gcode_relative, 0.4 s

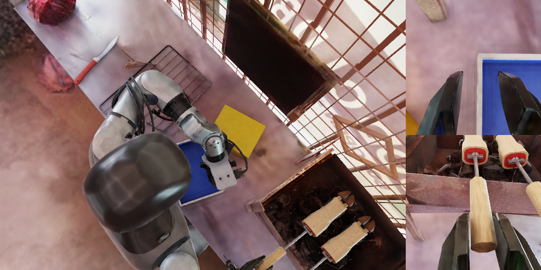R 124 -251 165, 95 -8 -30, -6 -100 7, 18. L 178 -48 48, -20 -54 -81, -94 35 0, 33. Camera 89 -77 867, 16 20 -97, 78 -63 0

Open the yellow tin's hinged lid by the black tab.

T1 G91 G1 X0.0 Y0.0 Z0.0 A0.0 B0.0 C0.0 S0.0
T2 G91 G1 X18.0 Y47.4 Z25.8 A-7.7 B-12.4 C-3.6 S33.7
